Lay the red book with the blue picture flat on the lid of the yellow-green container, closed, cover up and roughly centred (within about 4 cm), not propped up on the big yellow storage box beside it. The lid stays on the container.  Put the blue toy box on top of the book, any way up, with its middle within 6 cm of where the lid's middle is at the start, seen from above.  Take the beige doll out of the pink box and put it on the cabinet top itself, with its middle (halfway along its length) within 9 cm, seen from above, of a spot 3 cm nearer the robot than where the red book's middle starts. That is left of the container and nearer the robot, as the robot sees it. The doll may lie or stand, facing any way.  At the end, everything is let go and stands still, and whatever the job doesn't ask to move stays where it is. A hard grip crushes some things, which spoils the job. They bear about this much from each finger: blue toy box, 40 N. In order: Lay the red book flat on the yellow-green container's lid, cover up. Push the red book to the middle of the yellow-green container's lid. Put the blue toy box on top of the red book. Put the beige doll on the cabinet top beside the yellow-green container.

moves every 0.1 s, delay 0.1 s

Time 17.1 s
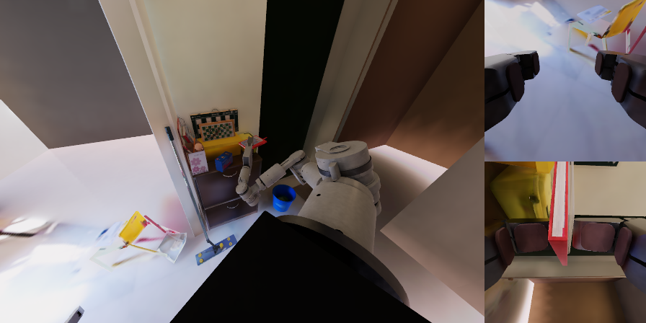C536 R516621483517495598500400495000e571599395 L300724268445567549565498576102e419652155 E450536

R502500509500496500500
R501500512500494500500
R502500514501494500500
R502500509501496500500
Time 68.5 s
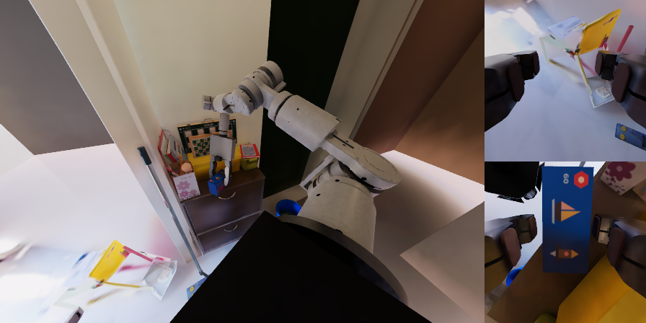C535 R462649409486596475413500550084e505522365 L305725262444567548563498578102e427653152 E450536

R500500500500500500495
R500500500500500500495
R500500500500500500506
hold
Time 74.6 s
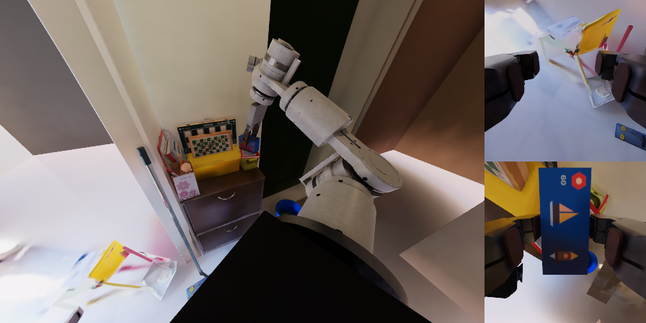C535 R510612472477596517560500580087e520516375 L305725262444567548563498578102e427653152 E450536

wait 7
R503481498e506492498
R512447492e519476496
R516441490e522474494
R508470496e511487496
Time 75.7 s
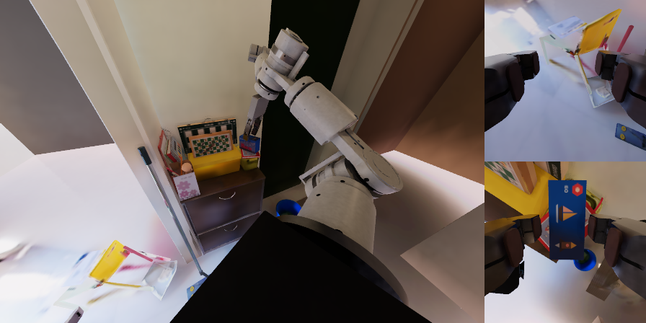C535 R512598470478596517559500581087e524512375 L305725262444567548563498578102e427653152 E450536

R502494500
hold
hold
hold
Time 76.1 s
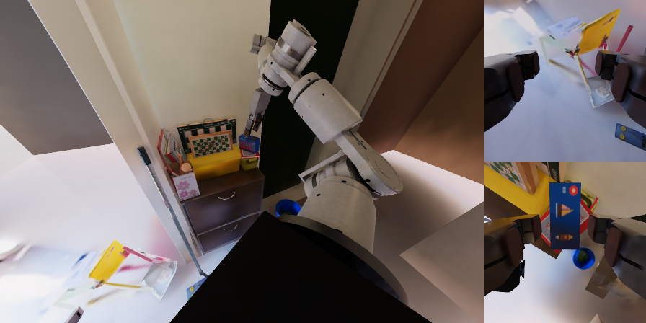C535 R514593469477596517559500581087e526508373 L305725262444567548563498578102e427653152 E450536

hold
R496499499501499502500e499498497
R487495494501496506500e500492492
R474490487502493510500e502485486
R463487480503491514500e502478479
R453485469504488517500e504473473
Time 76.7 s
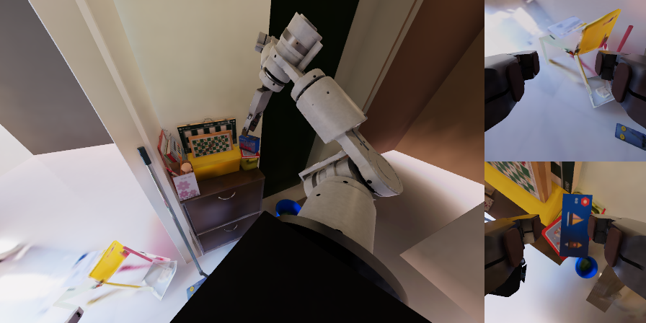C535 R506591465465592517553504585087e527504369 L305725262444567548563498578102e427653152 E450536

R447484459504486518500e506470467
R442485447504485518500e508469464
R439486434505483517500e510469459
R440489424505483516500e513470457
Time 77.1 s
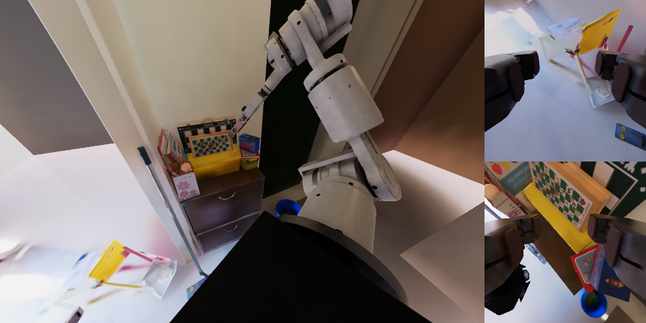C535 R480585442437577511527508596087e530490353 L305725262444567548563498578102e427653152 E450536

R445492417504483514500e515474458
R453496413504483511500e515478461
R461498417505484509500e515482463
R471500427504487507500e513486469
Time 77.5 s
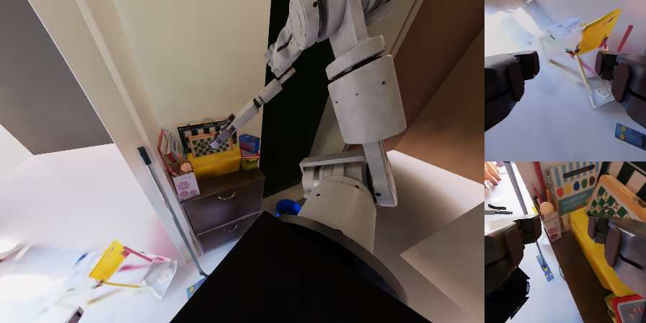C535 R461583411424565499503504600087e535481338 L305725262444567548563498578102e427653152 E450536

R481501442502490505500e510491477
R490501466501494502500e506495487
R496500488e502498494
R499499498
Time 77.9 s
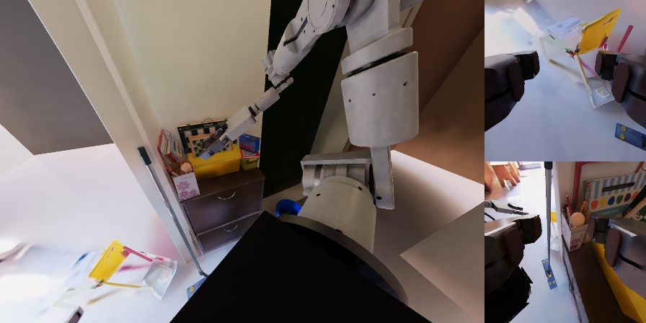C535 R454584391421561492490501600087e539478330 L305725262444567548563498578102e427653152 E450536

hold
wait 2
R498501501500501501500e501500500
R491502504499503502500e504499500
R483503508497507502500e507498501
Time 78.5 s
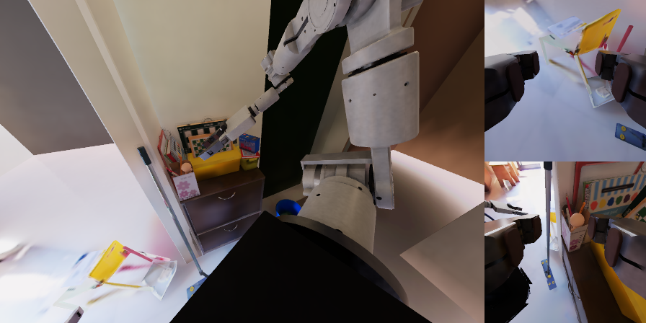C535 R453584391421560493491501600087e539477329 L305725262444567548563498578102e427653152 E450536

R476502511496510503500e510496501
R471502512495512505500e513496502
R470503513493514505500e515496504
R470502509491515505500e517495504
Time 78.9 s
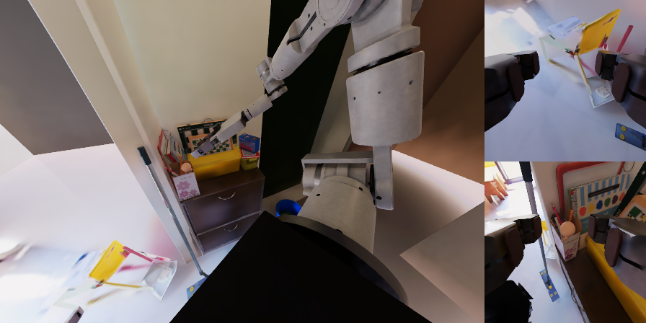C535 R442585397417556503508507599087e544476330 L305725262444567548563498578102e427653152 E450536

R470501505490515505500e518495503
R475501503489516505500e519496503
R479501500489516504500e520496503
R483502496489515503500e520496503
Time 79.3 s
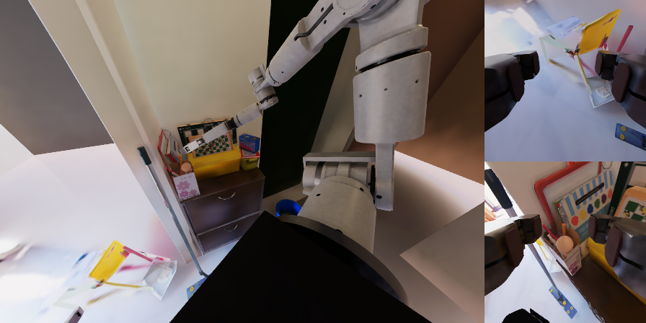C535 R431587401416551516532523592087e551474331 L305725262444567548563498578102e427653152 E450536

R488502493490513503500e518497503
R492502491491511502500e517498503
R495501492493509501500e514498502
R497500492495506501500e510499501
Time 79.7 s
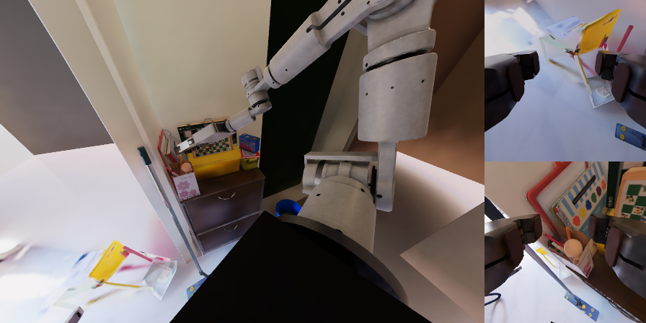C535 R427588399418552526548537580087e559473333 L305725262444567548563498578102e427653152 E450536

R499501495497504501500e506500501
R500500498e502500501
hold
hold
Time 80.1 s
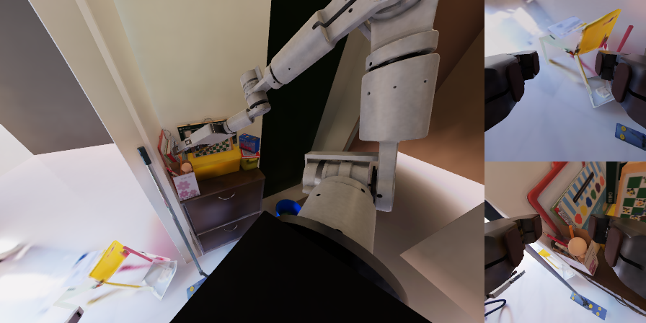C535 R426588398419552528552540576087e561472333 L305725262444567548563498578102e427653152 E450536

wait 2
R499501501e499500500
R497502502502501498500e497500500
R494503504504502497500e496500500
R491503505505502496500e493500501
R490504506505503495500e491501501
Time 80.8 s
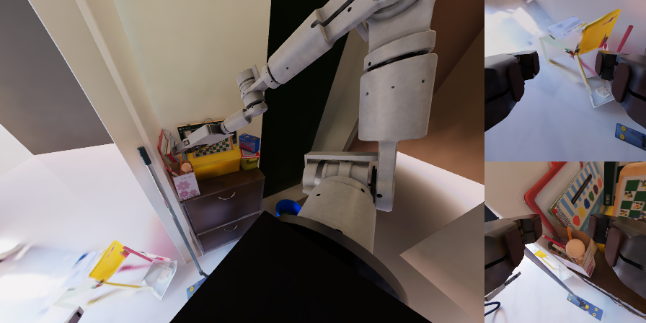C535 R425589399421553532555535576087e560472333 L305725262444567548563498578102e427653152 E450536

R488503504506504495500e489501501
R489505502507504493500e488501501
R491505499507504492500e488501502
R492504494506505493500e485501498
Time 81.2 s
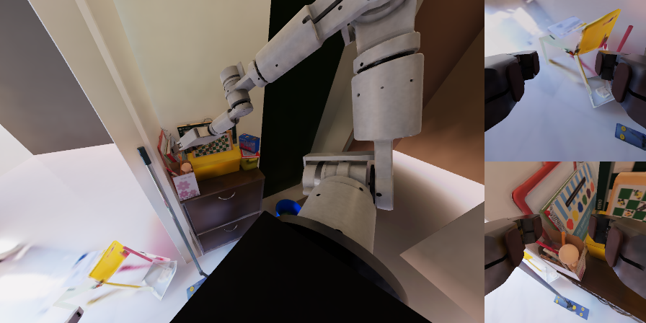C535 R421590402429557542562522575087e556473334 L305725262444567548563498578102e427653152 E450536

R497504493506505492500e486502500
R499503488505504491500e488502502
R503505485503505491500e487502503
R506505483503504492500e487503503
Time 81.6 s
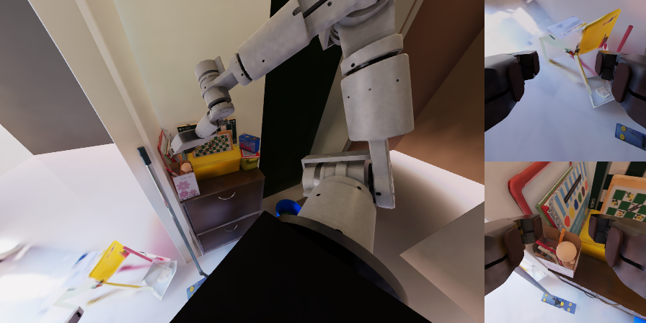C535 R420592399441561553570507571087e550473334 L305725262444567548563498578102e427653152 E450536

R509504481503503492500e489502502
R510504481502503492500e489503502
R511503483501503492500e490503503
R510503484500502494500e492502502
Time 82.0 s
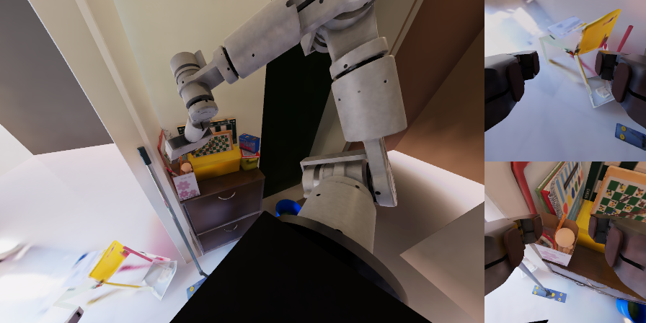C535 R425594393452566558574495567087e546474335 L305725262444567548563498578102e427653152 E450536

R507502488500502496500e494502501
R504501493e496501501
R501501497e499501500
hold
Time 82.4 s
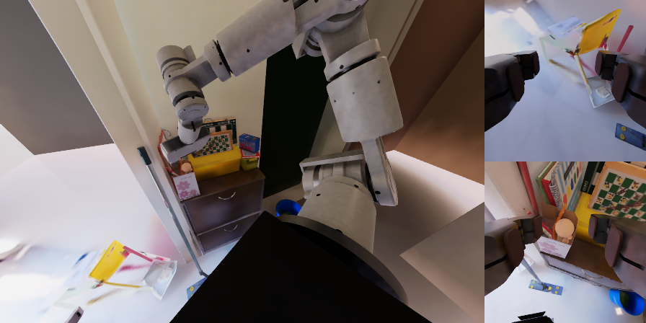C535 R428594388457568559576491565087e543475336 L305725262444567548563498578102e427653152 E450536

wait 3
R499505502500500499495
R497510505500500499495
R496512507
R496512507
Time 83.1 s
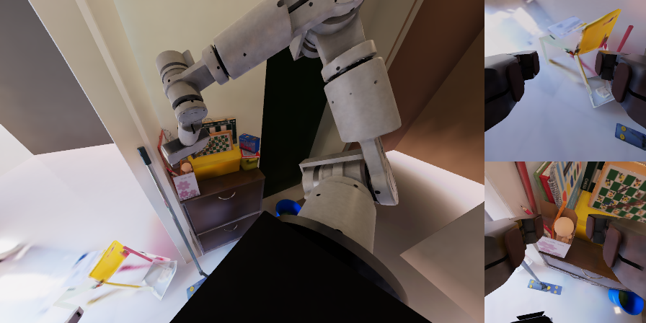C535 R427597390458568559576491565081e541476337 L305725262444567548563498578102e427653152 E450536

R497511506
R497511506500500500496
R497512506
R497512506
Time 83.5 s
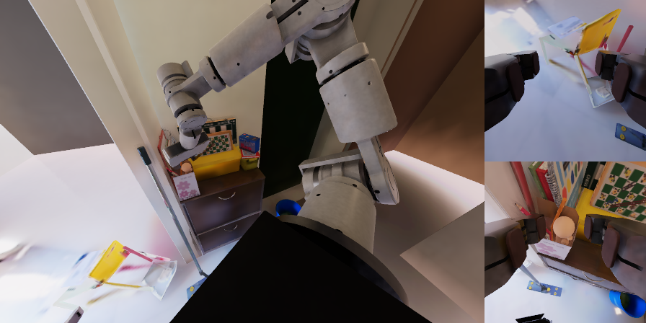C535 R425602392458568559576491565075e538477338 L305725262444567548563498578102e427653152 E450536

R497511505
R498509505
R499507504
R499506503
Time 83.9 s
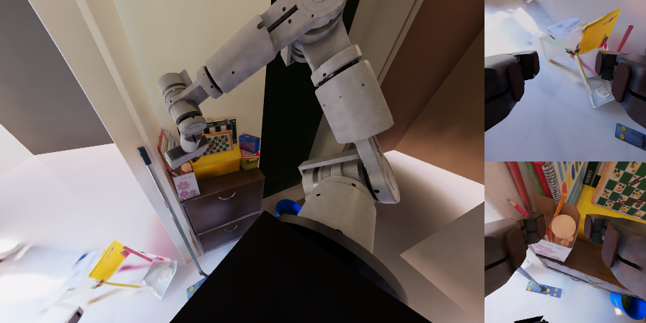C535 R424606395458568559576491565075e534479338 L305725262444567548563498578102e427653152 E450536

R498506504
R498507504
R499507503
R499505503
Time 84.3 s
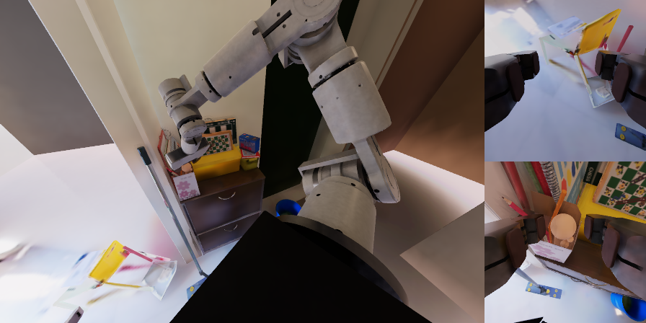C535 R423608396458568559576491565075e533480339 L305725262444567548563498578102e427653152 E450536

R499505502
R499504502
R499503502
R499503502
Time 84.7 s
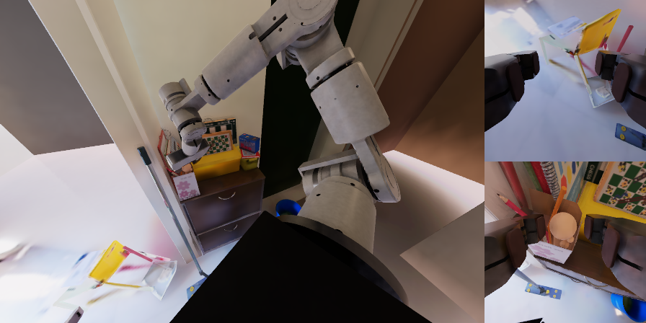C535 R423610397458568559576491565075e531480339 L305725262444567548563498578102e427653152 E450536

R499503502
R499503502
R499503501
R499503501
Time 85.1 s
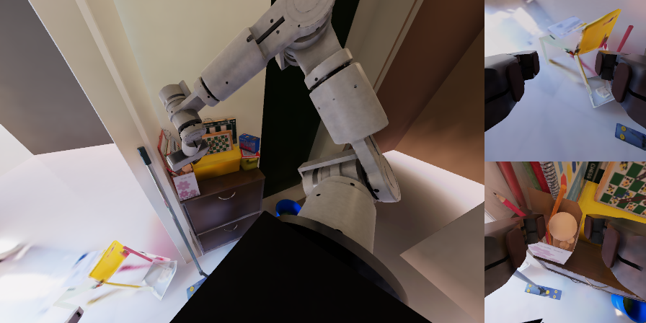C535 R422611397458568559576491565075e530481339 L305725262444567548563498578102e427653152 E450536

R500502501
R500502501
R499502501
R499502502
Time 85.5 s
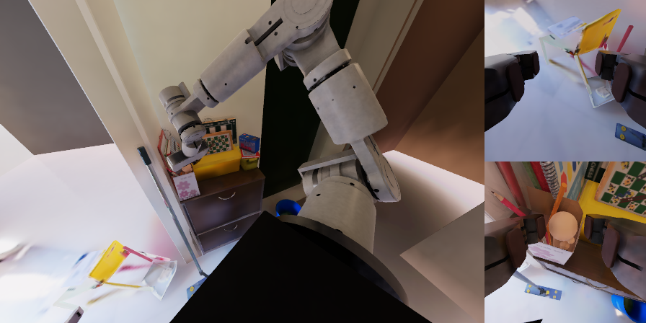C535 R422612398458568559576491565075e529481339 L305725262444567548563498578102e427653152 E450536

R500502502
R500503501
R499502501
R499502501
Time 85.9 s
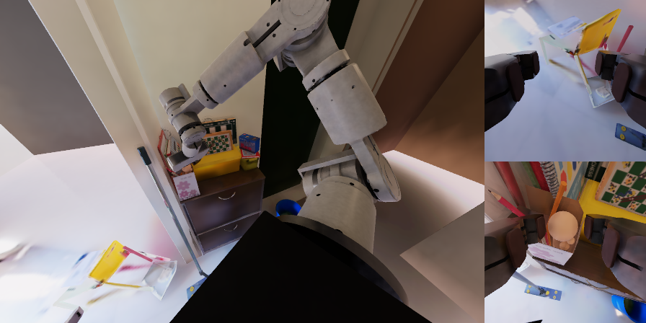C535 R422613398458569559576491565075e529482339 L305725262444567548563498578102e427653152 E450536

R500502501
R500502501
hold
hold
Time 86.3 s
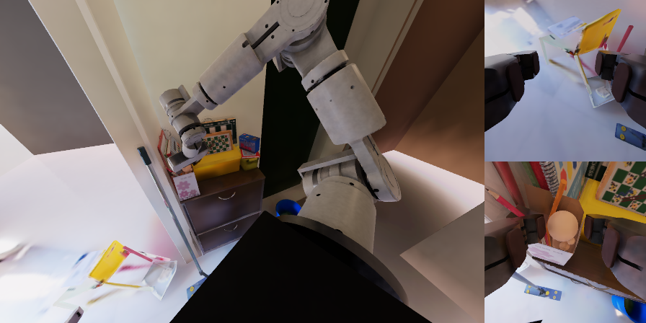C535 R422614399458568559576491565075e528482339 L305725262444567548563498578102e427653152 E450536

hold
hold
R500500500500500500460
R500500500500500500460
hold
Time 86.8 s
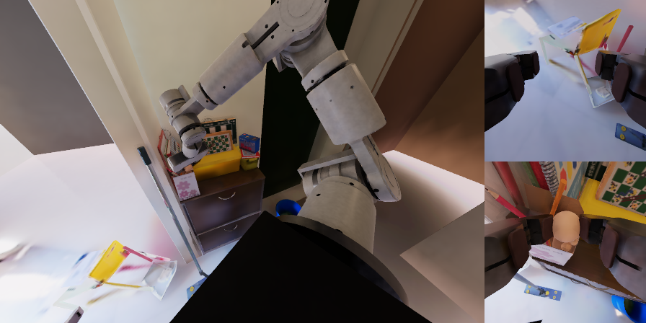C535 R422614399458568559576491565034e528482339 L305725262444567548563498578102e427653152 E450536

R500500500500500500507
R500500500500500500506
R500500500500500500506
hold
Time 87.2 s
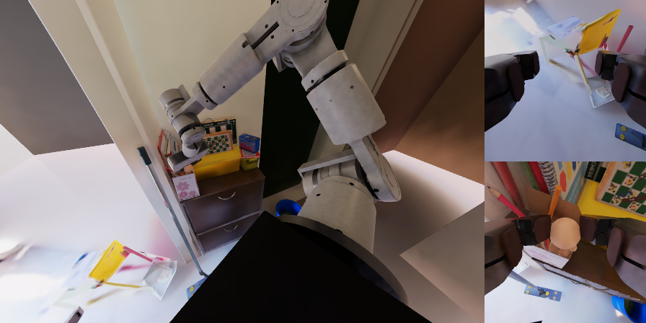C535 R421614399458568560576491565032e528482339 L305725262444567548563498578102e427653152 E450536

R500500500500500500505
hold
R500500500500500500505
R500500500500500500505
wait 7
R500497500
R500492500
R500491501
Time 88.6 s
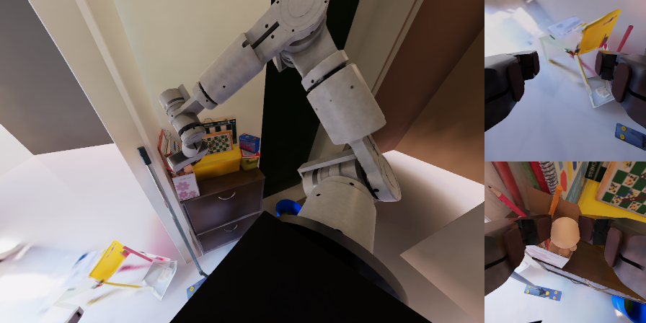C535 R422613399458568559575491565033e529482339 L305725262444567548563498578102e427653152 E450536

R499491501
R499494500
hold
hold
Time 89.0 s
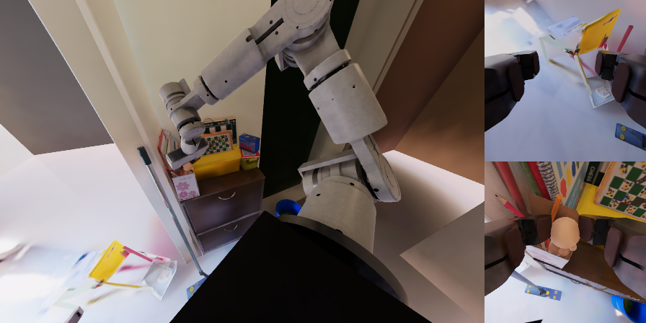C535 R421610399457569559575491565033e530481340 L305725262444567548563498578102e427653152 E450536

hold
hold
R500494500
R500488500
R499486500
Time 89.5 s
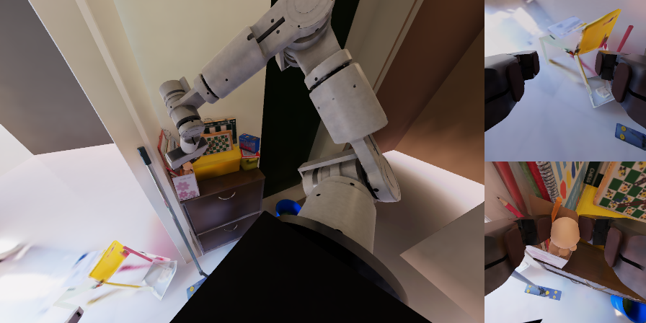C535 R421608399458569559575490565033e532481341 L305725262444567548563498578102e427653152 E450536

R499486500
R499486500
R499488500
R500488500
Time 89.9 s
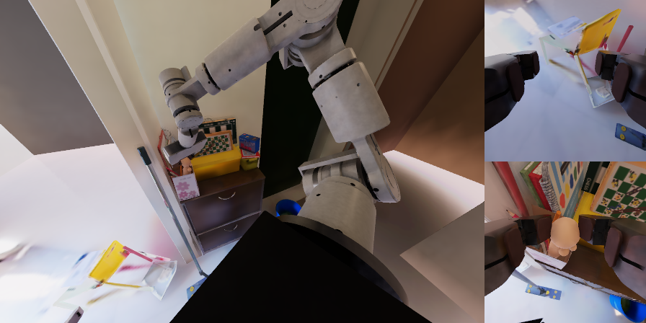C535 R421602399458568559575491565033e535480342 L305725262444567548563498578102e427653152 E450536

R500486500
R499486499
R499486499
R500486499
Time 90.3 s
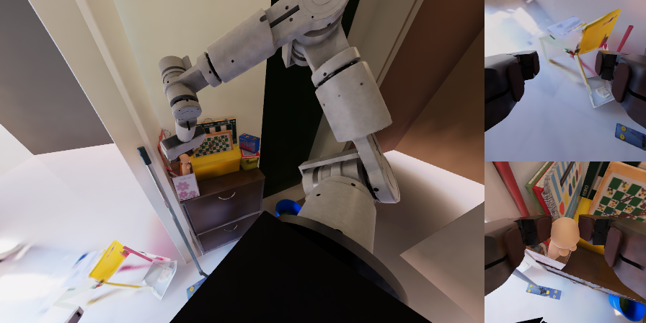C535 R421596399458568559575490565033e538479343 L305725262444567548563498578102e427653152 E450536

R500486500
R499489500
R499489500
R500487499
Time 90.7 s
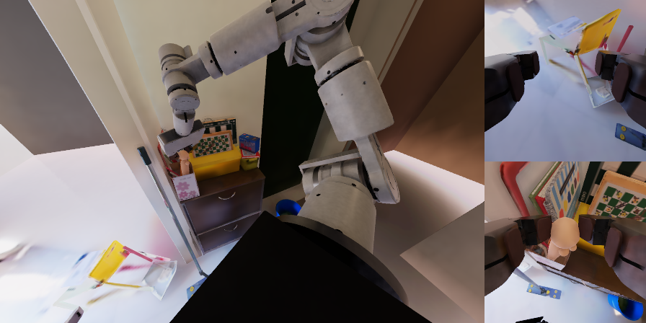C535 R421592399458568559575491565033e540478343 L305725262444567548563498578102e427653152 E450536

R500486499
R500486499
R500486500
R500486500
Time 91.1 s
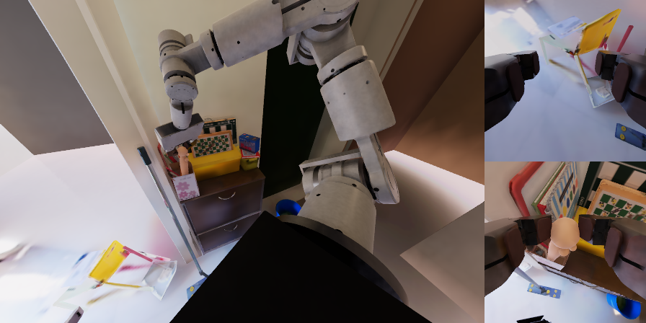C535 R421586398458568559576490565033e543477344 L305725262444567548563498578102e427653152 E450536

R499486499
R499492499
R500492500
R500488499
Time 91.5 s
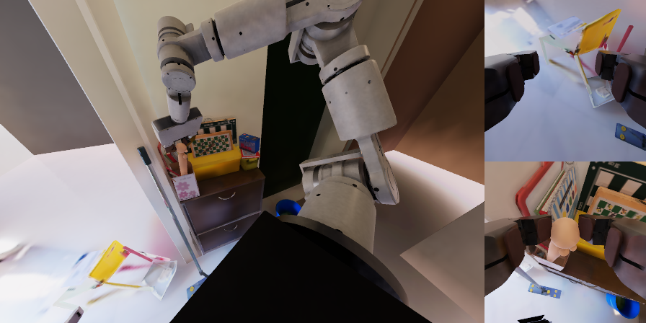C535 R421581398458568559576490565033e545477344 L305725262444567548563498578102e427653152 E450536

R500486499
R500486499
R500486499
R500486500
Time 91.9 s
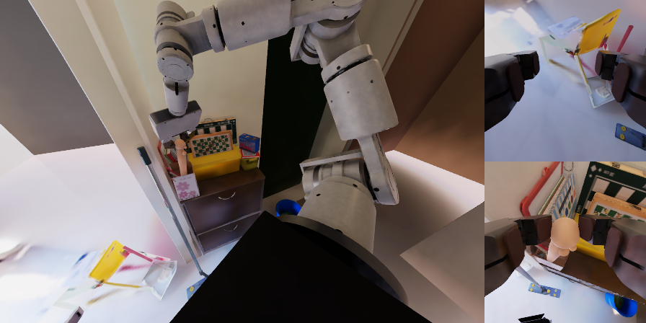C535 R421575398458568559576490565033e546476344 L305725262444567548563498578102e427653152 E450536

R500486500
R499492500
R499492499
R500488499
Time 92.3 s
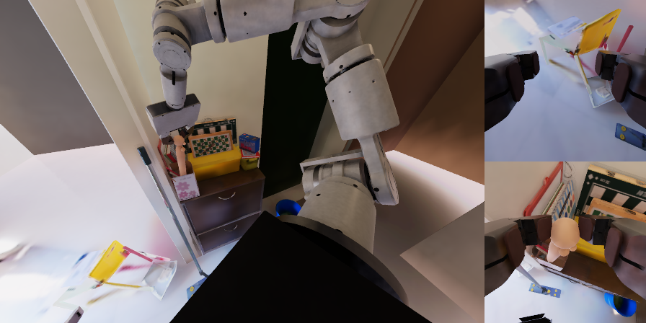C535 R421571398458568560576491565033e547476344 L305725262444567548563498578102e427653152 E450536

R500485499
R500486499
R500486499
R500486500
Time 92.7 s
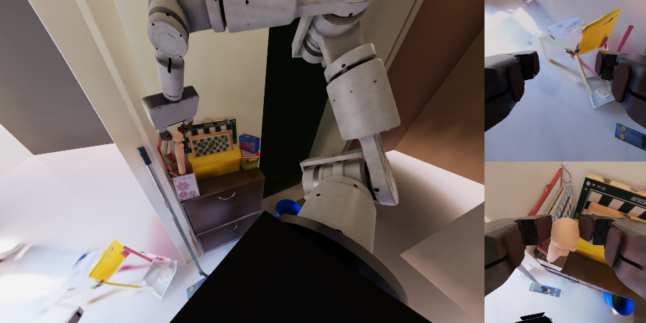C535 R421565398458568560576490565033e548476343 L305725262444567548563498578102e427653152 E450536

R499486500
R499492499
R500498499
hold
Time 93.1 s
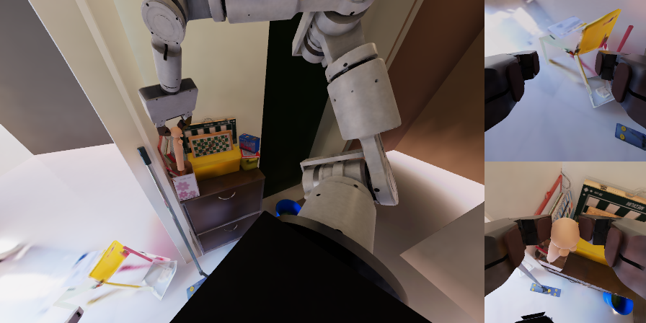C535 R421560398458568560576491565033e549475343 L305725262444567548563498578102e427653152 E450536

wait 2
R501499503501500499500e501500500
R507497508e506500502
R514493516501499499500e515499505
R522490525502498498500e522499508
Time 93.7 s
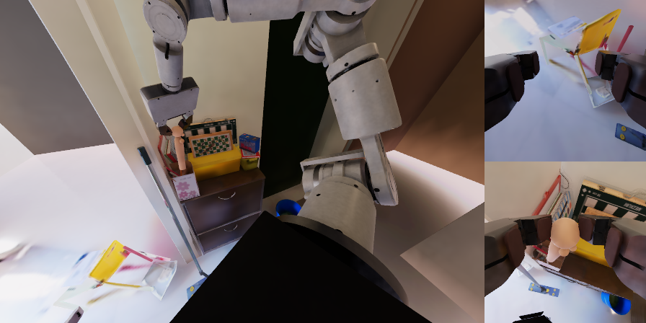C535 R423559400458568560575489565033e551475344 L305725262444567548563498578102e427653152 E450536

R529489531502498497500e528500509
R536488535502498496500e533501510
R541488538502498496500e539503512
R546490539501497496500e544505513
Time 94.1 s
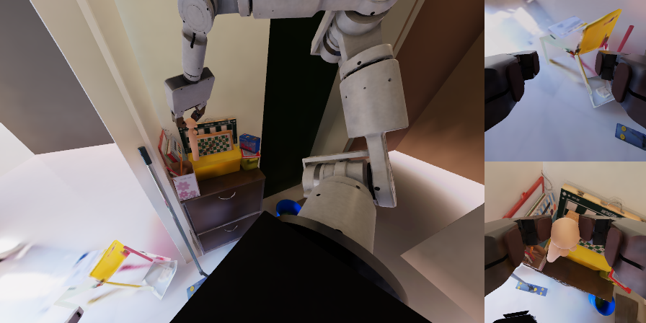C535 R437554414460568561572482567033e564475348 L305725262444567548563498578102e427653152 E450536

R550493538500496496500e550508513
R553497537500495497500e553512514
R554502533500494497500e555516513
R553508528499492497500e555520513
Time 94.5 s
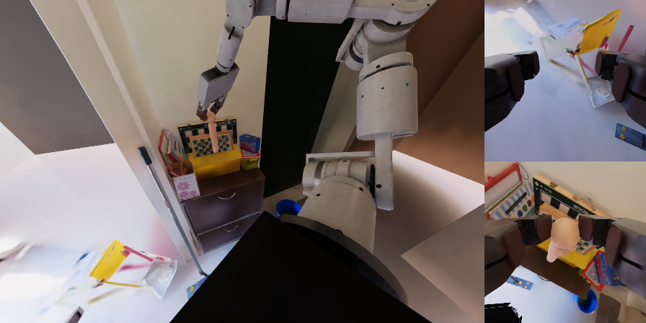C535 R462553431460571558563476573033e587481354 L305725262444567548563498578102e427653152 E450536

R550513523499491498500e554525512
R547517518499491498500e552529512
R541521512498489499500e549533512
R534525507498488500500e547537512
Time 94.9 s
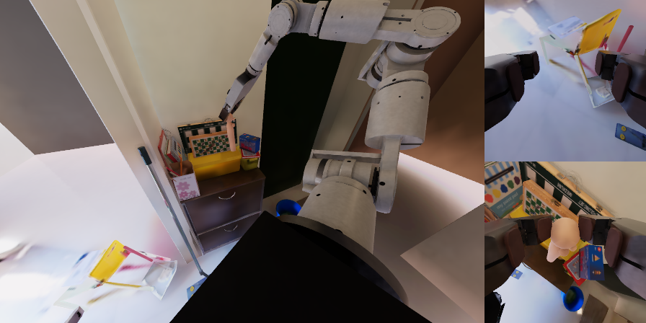C535 R480559438455573552551474582033e607490358 L305725262444567548563498578102e427653152 E450536

R528527501498488501500e542539511
R521527495498487502500e538541510
R514527492499486502500e534542509
R508526488500486503500e529542509
